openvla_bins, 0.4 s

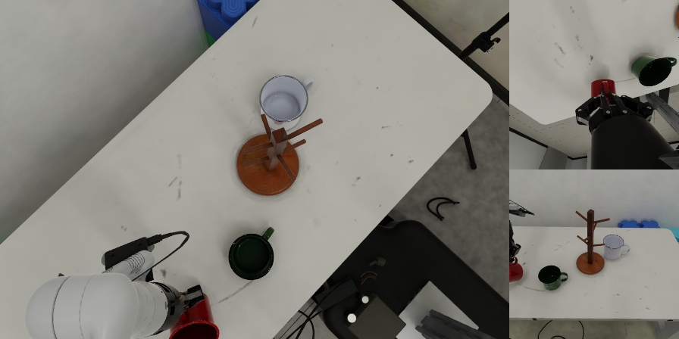R -146 269 749, 8 34 94, 92 -39 6, 14. Camera 914, 0 -15 -99

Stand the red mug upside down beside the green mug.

128 127 129 132 129 131 0
